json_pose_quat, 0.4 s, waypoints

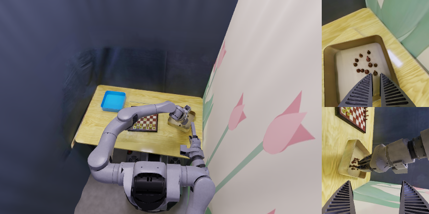R 369 -254 213, 94 2 -34, 34 2 94, 119. L 513 -234 76, 32 -28 -90, -64 -77 1, 18. Camera -187 -29 1333, 55 -1 -83, 2 -100 3
{"right": {"position": [0.369, -0.254, 0.213], "rotation": [0.406, 0.570, 0.587, 0.407], "gripper": 0.119}, "left": {"position": [0.513, -0.234, 0.076], "rotation": [0.079, 0.917, -0.333, 0.204], "gripper": 0.018}}

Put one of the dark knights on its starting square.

{"left": {"position": [0.527, -0.244, 0.041], "rotation": [0.075, 0.917, -0.335, 0.205], "gripper": 0.020}}
